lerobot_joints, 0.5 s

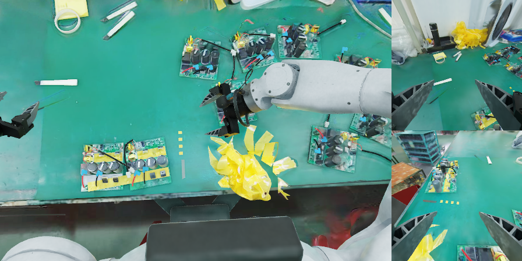R joints -12 -51 -38 -85 55 -12 31, 342 -22 97, -9 74 -67, 99 11 -1, 82. L joints 138 -44 -135 -111 -40 28 -36, 359 411 254, 78 -28 -56, -34 -94 0, 83. Camera 95 19 898, 26 -1 -97, -5 -100 0
{"right_j1.pos": -11.8, "right_j2.pos": -50.7, "right_j3.pos": -38.3, "right_j4.pos": -84.8, "right_j5.pos": 55.1, "right_j6.pos": -11.8, "right_j7.pos": 30.6, "right_grip.pos": 99, "left_j1.pos": 138.1, "left_j2.pos": -44.0, "left_j3.pos": -134.6, "left_j4.pos": -111.4, "left_j5.pos": -40.2, "left_j6.pos": 27.7, "left_j7.pos": -36.2, "left_grip.pos": 100}

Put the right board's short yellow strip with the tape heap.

{"right_j1.pos": -14.9, "right_j2.pos": -66.6, "right_j3.pos": -38.9, "right_j4.pos": -79.7, "right_j5.pos": 55.6, "right_j6.pos": -14.0, "right_j7.pos": 29.6, "right_grip.pos": 99, "left_j1.pos": 138.1, "left_j2.pos": -44.0, "left_j3.pos": -134.6, "left_j4.pos": -111.4, "left_j5.pos": -40.2, "left_j6.pos": 27.7, "left_j7.pos": -36.2, "left_grip.pos": 100}
